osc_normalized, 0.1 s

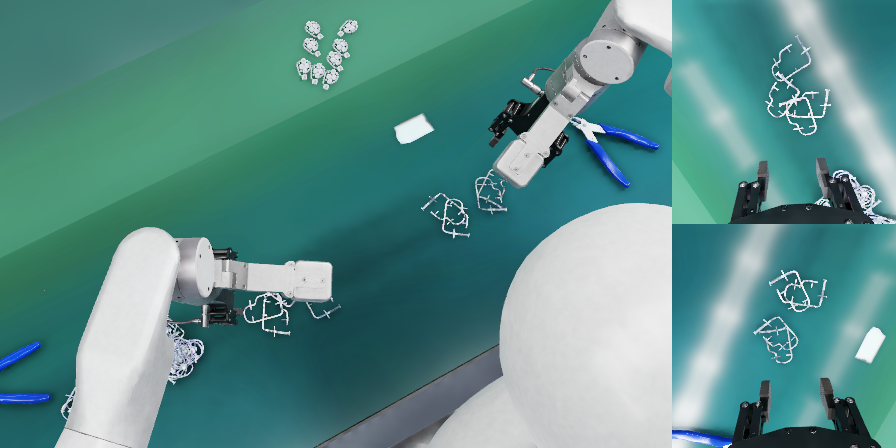R 383 -245 102, 10 26 -96, 86 46 21, 46. L 392 163 98, 12 -25 -96, -85 47 -23, 46. Camera 19 227 1221, 32 -18 -93, -49 -87 0

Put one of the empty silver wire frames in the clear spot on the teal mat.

[-0.015, 0.012, -0.015, -0.045, 0.014, 0.083, -0.28, -0.015, -0.024, -0.009, 0.038, 0.014, -0.076, -0.28]
